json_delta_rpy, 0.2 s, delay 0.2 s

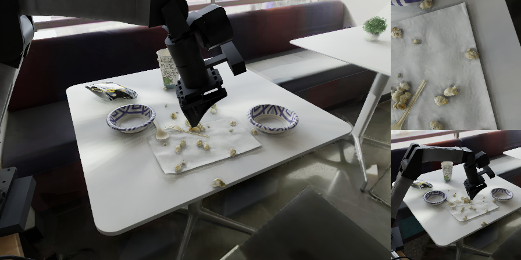R 460 19 122, 34 6 -94, -16 -98 -12, 40. Camera 318 -465 443, 24 78 -58, 95 -31 -2

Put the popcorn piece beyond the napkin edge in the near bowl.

{"arm": {"position": {"x": -3.0, "y": -23.9, "z": -4.9}, "rotation": {"roll": -0.5, "pitch": 2.6, "yaw": -2.1}, "grip": 0.53}}
